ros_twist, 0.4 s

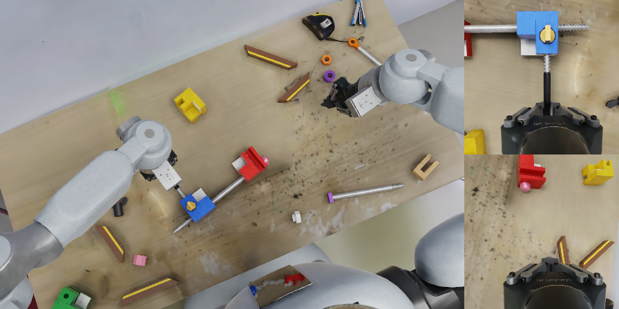R 391 -318 139, 28 27 -92, 93 16 33, 0. L 417 108 49, 1 -1 -100, -24 97 -1, 12. Camera 145 41 1239, 20 -9 -98, -42 -91 0

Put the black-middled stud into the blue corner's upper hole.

right_twist: {linear: {x: 0.000, y: 0.000, z: 0.000}, angular: {x: 0.00, y: 0.00, z: 0.00}}
right_gripper: {position: 0.000}
left_twist: {linear: {x: -0.024, y: -0.006, z: 0.001}, angular: {x: 0.00, y: 0.00, z: 0.00}}
left_gripper: {position: 0.000}
